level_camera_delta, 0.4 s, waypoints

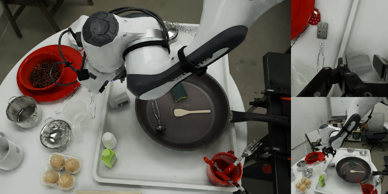R -109 665 399, -7 97 25, 98 2 21, 49. Camera 785, -1 89 45, 100 1 0

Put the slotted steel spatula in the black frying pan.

R436524519500500501499
